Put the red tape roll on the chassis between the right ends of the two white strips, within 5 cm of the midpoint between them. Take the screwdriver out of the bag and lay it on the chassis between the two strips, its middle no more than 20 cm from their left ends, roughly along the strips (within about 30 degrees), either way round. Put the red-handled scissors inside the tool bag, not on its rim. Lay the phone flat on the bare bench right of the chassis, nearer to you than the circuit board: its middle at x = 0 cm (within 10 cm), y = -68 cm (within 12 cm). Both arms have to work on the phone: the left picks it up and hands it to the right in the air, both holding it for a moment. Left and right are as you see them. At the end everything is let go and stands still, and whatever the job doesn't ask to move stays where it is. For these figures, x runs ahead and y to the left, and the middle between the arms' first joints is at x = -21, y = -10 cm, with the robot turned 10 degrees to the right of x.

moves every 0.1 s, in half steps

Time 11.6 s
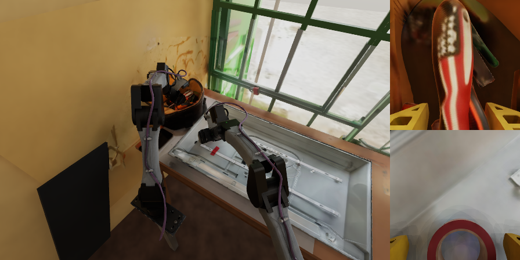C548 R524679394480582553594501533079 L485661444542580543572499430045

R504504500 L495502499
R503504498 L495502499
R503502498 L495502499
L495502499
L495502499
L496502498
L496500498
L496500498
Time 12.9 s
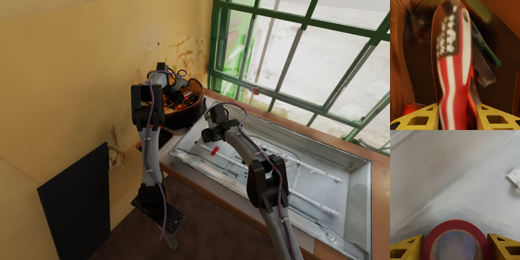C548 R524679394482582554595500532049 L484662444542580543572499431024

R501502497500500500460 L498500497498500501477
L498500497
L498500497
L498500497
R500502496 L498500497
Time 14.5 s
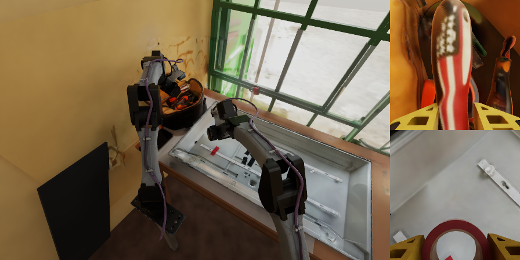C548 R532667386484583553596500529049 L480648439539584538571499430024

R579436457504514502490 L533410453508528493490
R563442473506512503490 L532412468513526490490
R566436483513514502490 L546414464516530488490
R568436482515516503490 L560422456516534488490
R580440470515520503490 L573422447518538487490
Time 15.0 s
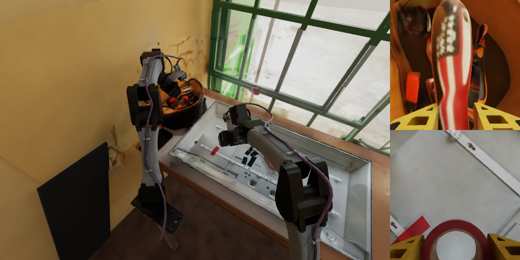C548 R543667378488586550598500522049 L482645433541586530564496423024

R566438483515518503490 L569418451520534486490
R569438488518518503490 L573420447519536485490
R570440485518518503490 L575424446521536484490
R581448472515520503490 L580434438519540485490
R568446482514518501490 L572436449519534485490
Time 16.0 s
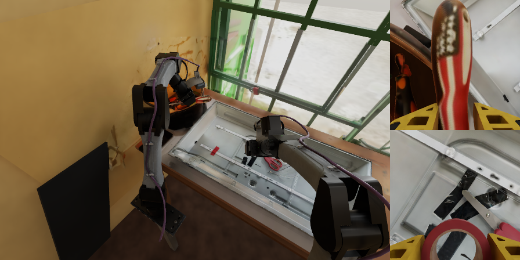C548 R572665363501585553600500498049 L503643416550586513533495406024

R569452479514518501490 L569444447515534482490
R581458468512520500490 L575448438515538482490
R568456477513516499490 L568448445514532480490
R569456476513516499490 L568450445514532480490
R568458475513516499490 L564454447514534480490
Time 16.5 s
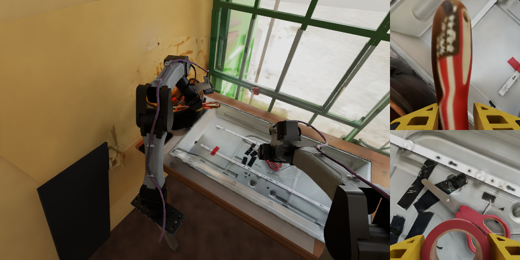C548 R584664357507584553599500487049 L513644408552586505517495402024

R578460467512518497490 L571458443514536480490
R567458476512516497490 L563458450511532480490
R567458476512514497490 L563462453513532479490
R567460473512514497490 L561466454513532479490
R579464464511516498490 L565474449511536480490
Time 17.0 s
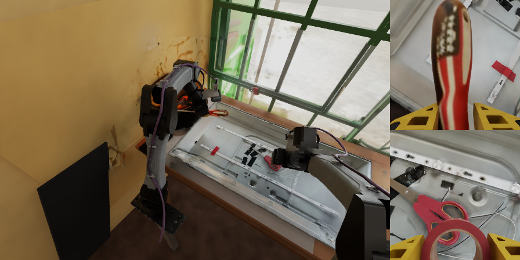C548 R598664350514584552597500475049 L521648400551586494500493400024

R566464471511514498490 L559466459513532479490
R563462473512512497490 L561470465514532476490
R562464471512510497490 L560482463510532478490
R572466465510512497490 L567494459510536478490
R561464474510510497490 L562488467508530477490
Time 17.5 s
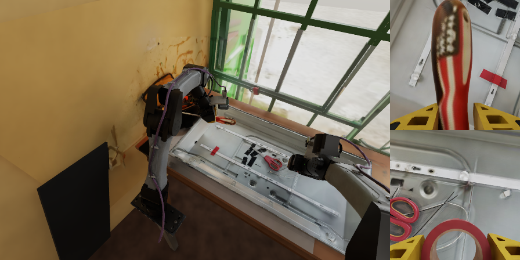C548 R613664342521584550592499461049 L529650393550585487482495402024

R559464475510508497490 L563498469508530477490
R559468471510508497490 L562508471506532478490
R570470465510510497490 L568522466504536479490
R558468472510506497490 L561516470502530480490
R555472475511504496490 L558522469500530479490
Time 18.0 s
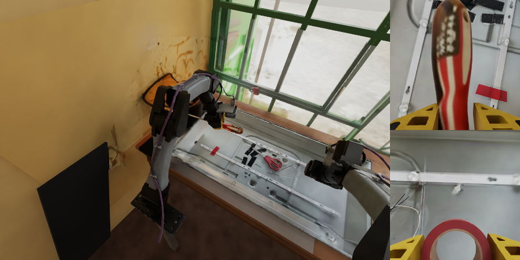C548 R626665334528584546587498450049 L537656388548585479466496406024

R555476475511502496490 L558526469500530479490
R560480472512504497490 L563532469500532479490
R568490470511504496490 L562548467498530480490
R566504474511500496490 L557554470498526480490
R550508483510496497490 L544544477500520479490
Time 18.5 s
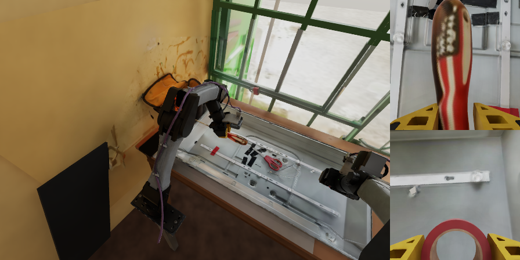C548 R639667326532583545582499443049 L543667383544585471452495412024

R540520489508492498490 L536538486501514478490
R532528495506490499490 L531530494501508478490
R526534497504488500490 L530526496501506478490
R522528499504490500490 L529520495500506479490
R516520504506490499490 L528516493500506479490
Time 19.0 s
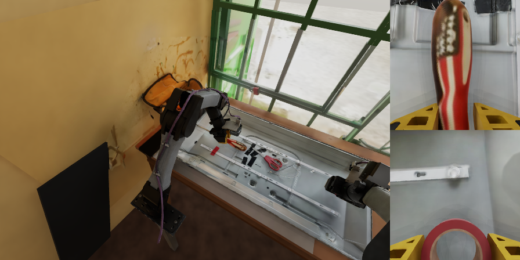C548 R645673323533583545582499443049 L544675383544585471450496414024

R509516508508490498490 L528510493498506480490
R507516508506490499490 L527506491498506480490
R506516506506492499490 L525508491496506481490
R506514506506492499490 L525512491496504481490
R506510506507492500490 L524512489496504481490
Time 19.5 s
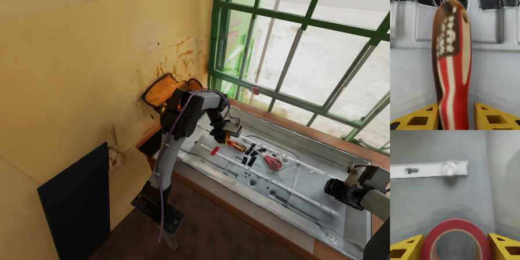C548 R646677323533582546583498444049 L545677383544585472449498414024

R504510507505492501490 L524514489496504481490
R505510509505492501490 L519518489496504484490
R502506508504492500490 L516516488495504487490
R500504507504492500490 L515516489496504489490
R500500504504494500490 L513516490496504489490
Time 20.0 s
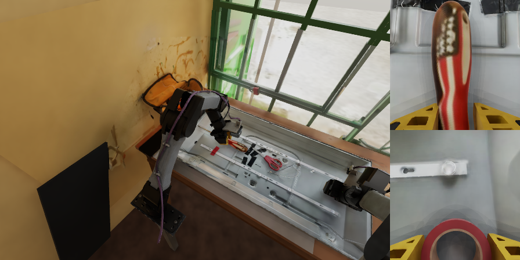C548 R646679323533582547583499444049 L546677383547584471449499414024

R500498504504494500490 L513516490496504489490
R499498505503494501490 L513516490496504489490
R500498504503494501490 L513516490496504489490
R499498503503494501490 L513516490496504489490
R498498504503494501490 L510516490495504491490
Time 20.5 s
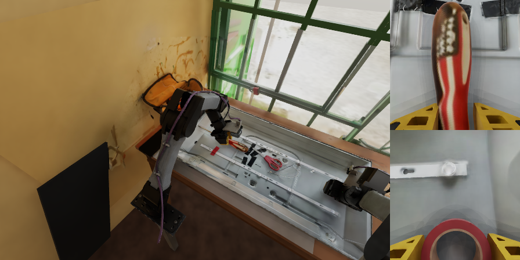C548 R647679323533582547583499444049 L547678383549583471449500414024

R499500503503494501490 L508516491496504493490
R498500504503494501490 L506516490496504493490
R499498505503494501490 L507516492496504493490
R499498503503494501490 L506516490496504493490
R498498504503494501490 L506516490495504496490
R498498504503494501490 L506516490495504496490
R499498503503494501490 L504514491495504496490
R499498503503494501490 L504516491495504496490
R498498504503494501490 L504516491495504496490
R498498504503494501490 L504514491495504496490
R499498503503494501490 L504514491495504496490
R498498504503494501490 L504516491495504496490
R498498504503494501490 L504516491495504496490
R499498503503494501490 L504514491495504496490
R498500504503494501490 L504514491495504496490
R498498504503494501490 L504516491495504496490
R498500504503494501490 L504514491495504496490
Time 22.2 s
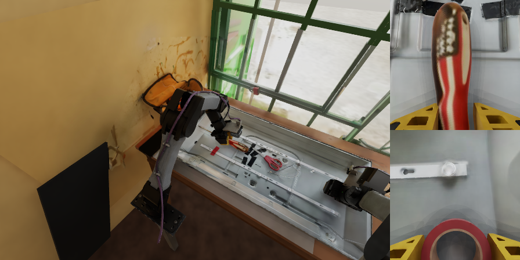C548 R647679323533582547583499444049 L547678383549582471449500414024

R497486502503494501518 L504502491495504496490
R495474499503494501518 L504490491495504496490
R493460495503494501516 L503462494498502497519
R490446490 L501434495498502497519
R489432488 L512406493502504499516
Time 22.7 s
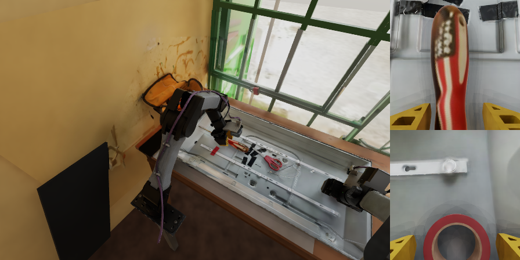C548 R646677322533582547583499444066 L547675383549582470449499414041

R491422489503496501500 L526386492506506499500
R493422492 L530382485507508500500
R496422493 L548406468509512504500
R496422493 L560430456511514507500
R495420491503498498500 L572452449512516509500
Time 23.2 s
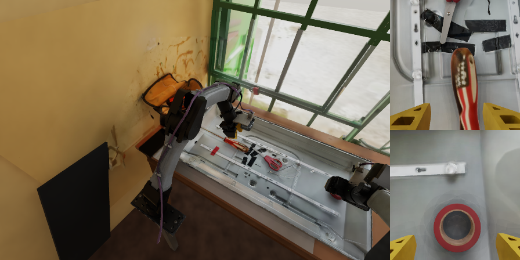C548 R644669320532583546583499444066 L557662381545586474441506419041

R499432494 L551466464508510507500
R499432494 L550480471509508508500
R498430492 L553490472509508511500
R497424490 L567488473513510511500
R500426493504498495500 L556484473508508507500
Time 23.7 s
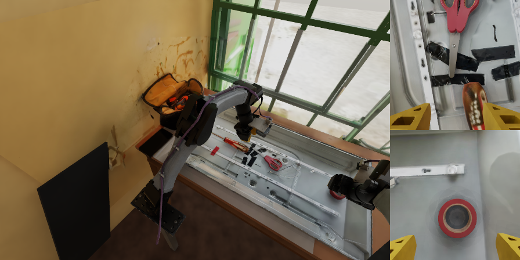C548 R643663319532583546583499444066 L571661375538590478433510427041

R501434495504498495500 L547490469507508508500
R500444493 L534496478505504509500
R500450493 L533500486507502508500
R501448495505498497500 L529500486504502507500
R503444498506498494500 L526496481503504505500
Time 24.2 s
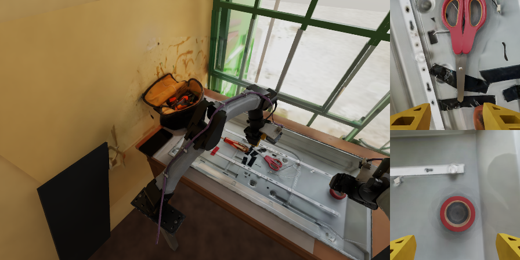C548 R642661318531584545583499444066 L579664372532593480428510431041

R504444500508498493500 L522490483
R506446499508498493500 L514486488501500502500
R504446500506498494500 L508490491
R503446498506498494500 L507494492499498503500
R503444498506498494500 L506500490
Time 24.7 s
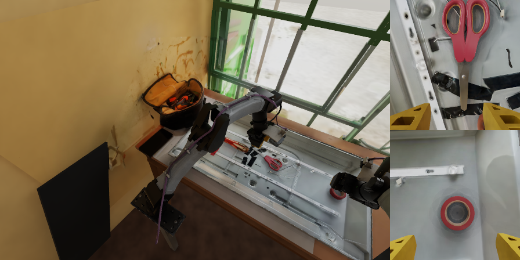C548 R642659318531584545583499444066 L581665371530594481427510432041

R503442498506498494500 L506504490
R503444498506498494500 L506500490
R503448498506498494500 L505496493
R503452498506498494500 L505494493
R504452500506498494500 L505494493
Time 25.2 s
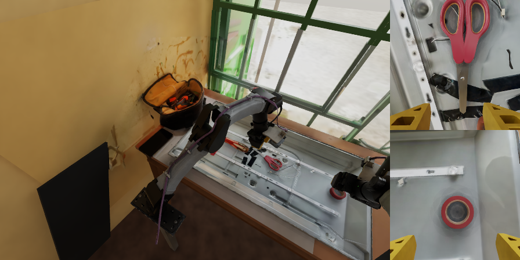C548 R642658318531584545583499444066 L581666370529594481427508432041

R504454500506498494500 L505494493
R504452500506498494500 L505494493
R504452500506498494500 L505494493
R506452499506498494500 L505494493
R506452499506498494500 L506492494
R505452501506498494500 L507492496
R505454501508498493500 L507492496
R507454500508498493500 L507492496
R504454500506498494500 L507490496
R504454500506498494500 L507492496
R504454500506498494500 L507490496
R504454500508498493500 L507490496
R506454499508498493500 L507490496
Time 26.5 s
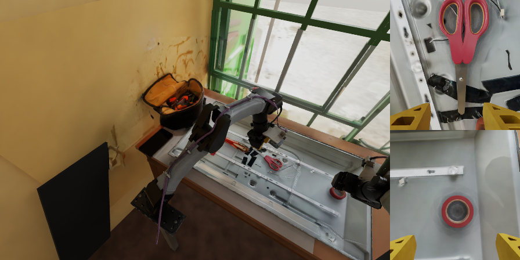C548 R642657318531583545583499444066 L581667370528594481427508432041

R505460501506498494500 L507490496
R507468500505500497500 L507490496
R504474500 L507490496
R504476500 L505492497
R503476498 L504492500
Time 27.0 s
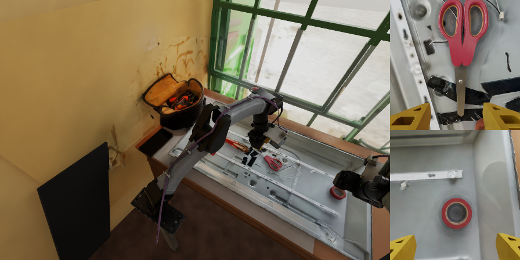C548 R642655318532583546583499444066 L581667369528594480427508432041

R503476498 L503492501
R503476498 L503492501
R504476500 L503492501
R504476500 L503492501
R504478500 L503492501
R502480499 L503492501
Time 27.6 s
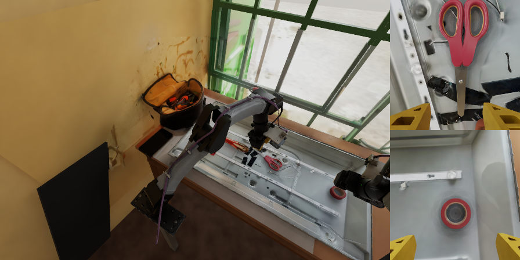C548 R642655318532583546583499444066 L581667369528594481427508432041

R502480499 L503492501
R503482501 L503492501
R501486502 L503492501
R500488500 L503492501
R500488500 L503492501
R500488500 L502508499
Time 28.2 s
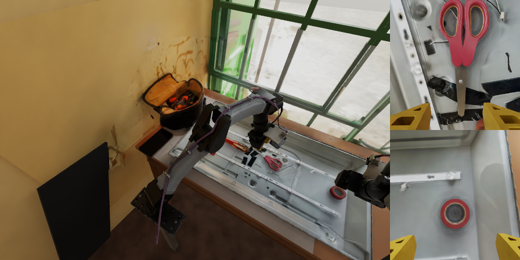C548 R643654317533582546582499443066 L581667370528594481427508432041

R500488500 L501526497
R500488500 L501540495
R501490502 L504532495
R501492502 L512514500502500492500
R499496503 L512500500504502491500
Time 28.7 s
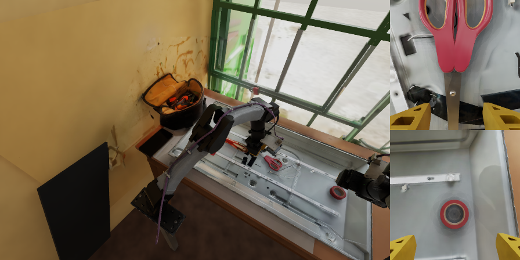C548 R643652317534582547582499443066 L580677368526594479427504431041

L512494500504502491500
L510498497503502494500
L509498495501502495500
L509498495501502495500
L506502494
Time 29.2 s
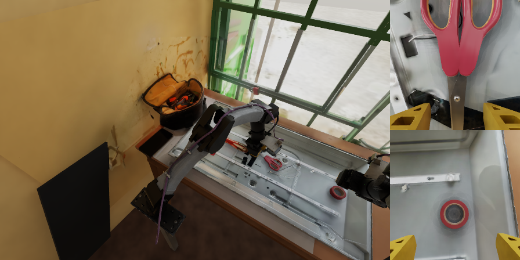C548 R643652317533582547582499443066 L581679369527594480427506432041

L506506494
L505510493
L505510493
L503510494
L503510494
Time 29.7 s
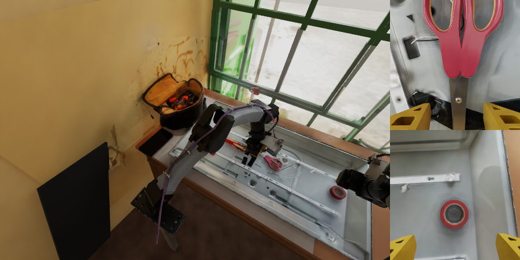C548 R643652317533582547583499444066 L581679369529594480428507431041

L503510494
L503510494
L501510495
L501510495
L501510495
L500510493
L501510495
L501510495500500500460
L501510495500502500460
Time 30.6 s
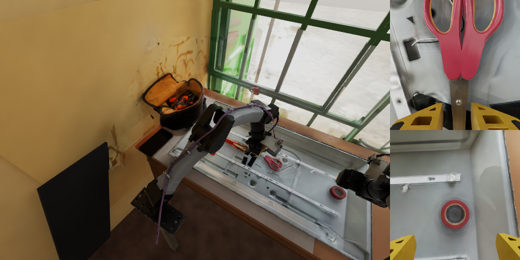C548 R643652318533582547583499444066 L582679369529593480427508432016

L500510496500500500480
L498508497501500502488
L498508497501500502488
L498508497501500502488
L498510497
L498510497
L498508497
L498508497
L498508497
L498508497
L498508497
L498508497
L491482501501496502490
L487454505501492502490
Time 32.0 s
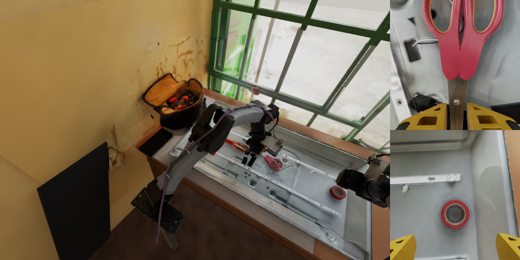C548 R643652318533582547583499444066 L582679369530593480428508431013

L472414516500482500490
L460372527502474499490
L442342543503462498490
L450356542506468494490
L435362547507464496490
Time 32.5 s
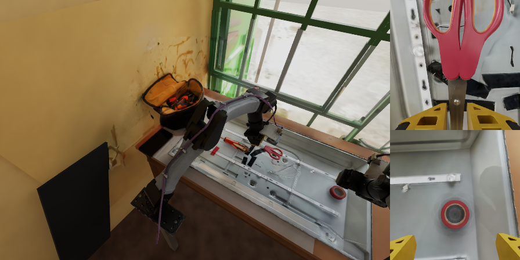C548 R643652318533582547583499444066 L577665373533593484439508421013

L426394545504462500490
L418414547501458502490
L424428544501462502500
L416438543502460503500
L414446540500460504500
